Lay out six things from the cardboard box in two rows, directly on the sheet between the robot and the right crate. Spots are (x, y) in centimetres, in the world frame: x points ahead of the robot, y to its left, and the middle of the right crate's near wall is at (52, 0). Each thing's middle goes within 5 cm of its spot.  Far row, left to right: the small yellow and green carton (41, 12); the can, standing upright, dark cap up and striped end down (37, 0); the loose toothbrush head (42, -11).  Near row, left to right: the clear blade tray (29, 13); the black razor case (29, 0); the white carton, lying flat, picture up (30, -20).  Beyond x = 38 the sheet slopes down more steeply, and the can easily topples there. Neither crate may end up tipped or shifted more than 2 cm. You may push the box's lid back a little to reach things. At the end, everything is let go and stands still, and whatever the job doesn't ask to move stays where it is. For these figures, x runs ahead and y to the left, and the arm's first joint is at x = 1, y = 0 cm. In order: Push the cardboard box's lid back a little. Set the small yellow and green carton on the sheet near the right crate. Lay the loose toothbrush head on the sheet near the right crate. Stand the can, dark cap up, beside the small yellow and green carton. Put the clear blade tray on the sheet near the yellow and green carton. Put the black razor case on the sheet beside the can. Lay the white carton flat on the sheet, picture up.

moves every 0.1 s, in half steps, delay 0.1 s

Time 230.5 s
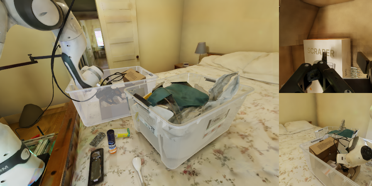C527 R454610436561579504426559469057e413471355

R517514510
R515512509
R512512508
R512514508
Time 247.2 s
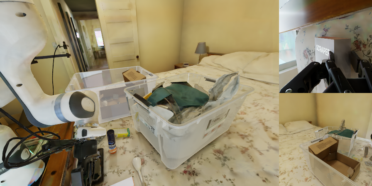C527 R447607286508566425490575565034e407452310

R499498494
R501498497
hold
hold
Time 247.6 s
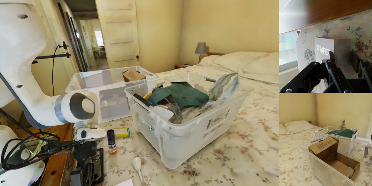C527 R447607285508565424491576564034e408452310

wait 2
R500500496503500501514
R502502490503500503507
R503506488505500502507
R504512489508500503500
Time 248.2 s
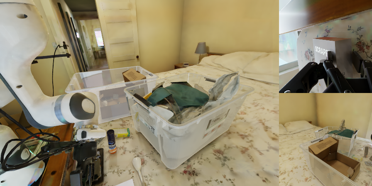C527 R447607284508565424491576564041e408452309

R502518495512500503500
R501522502515500504500
R499522503516498506506
R501522502514498507506
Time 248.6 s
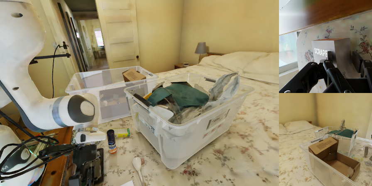C527 R448608282508566426492575566042e408452308

R499520503514498507500
R498518505512498508500
R495514518511498506509
R493512529510496507509
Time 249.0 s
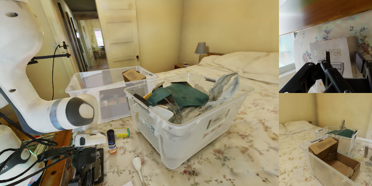C527 R448609281507568427491573568049e408453307

R489504540509496505507
R486496548507496506500
R485466550507498506500
R487434545507498506500
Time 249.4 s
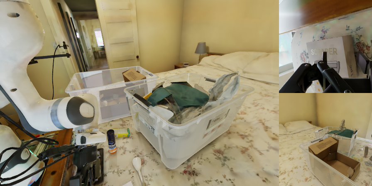C527 R448609284507570428491572569057e407452308

R505398531513494505533
R518374516521492504533
R532358503529488501530
R537352495532488499521
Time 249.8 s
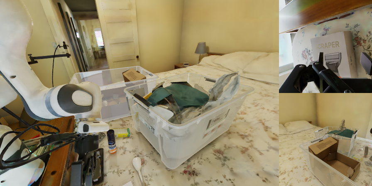C527 R450599288502574432488567573073e393448312

R541354493534486498512
R542360497536484497500
R527404508527486497500
R513444514518488496500
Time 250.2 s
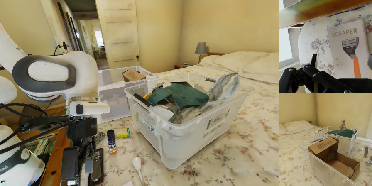C527 R456578284502582443486557581089e367446316

R502478519510490498500
R494498522507494501500
R492504521507494501500
R493504518507496501500
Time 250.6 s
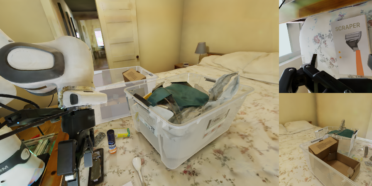C527 R458573284505584446485554583089e359447316

R496500515506496499500
R500498509
R502496504
hold
